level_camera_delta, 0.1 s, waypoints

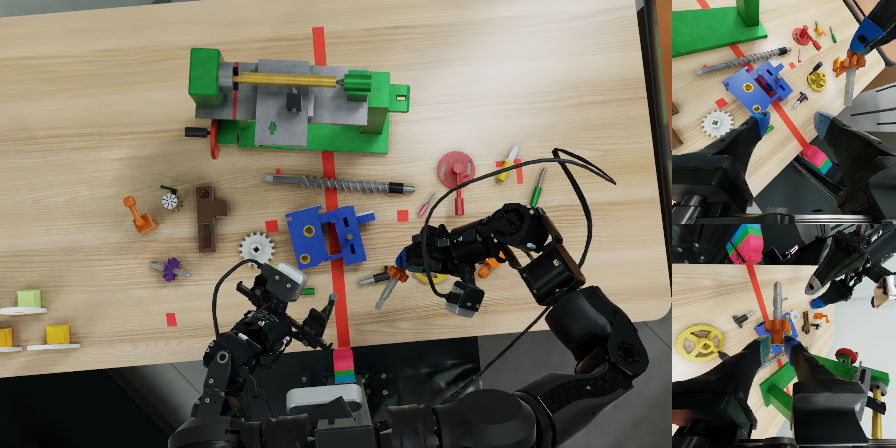R 101 1319 50, -75 63 -22, -66 -73 15, 15. L -32 1339 15, 55 66 50, 80 -27 -53, 56. Camera 1470, 0 100 8, 100 0 0

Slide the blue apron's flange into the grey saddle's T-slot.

R544487493501501499485 L499510514491483506509
